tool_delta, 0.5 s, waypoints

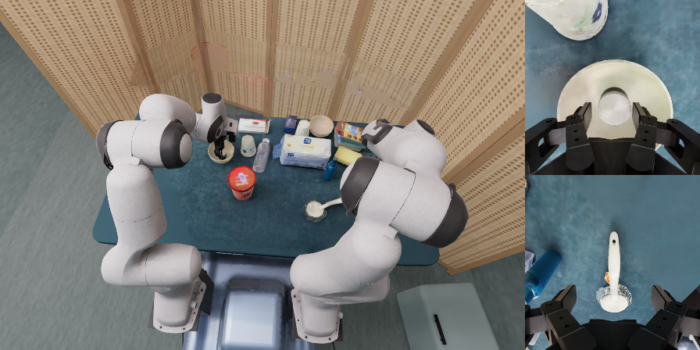R 404 975 530, -33 94 -11, 30 0 -95, 85. L -168 1080 757, 0 100 0, -6 0 -100, 47. Camera 1131, 2 86 50, 100 -2 0

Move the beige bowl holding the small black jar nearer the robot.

R500500500500500500501 L502545456517500500500
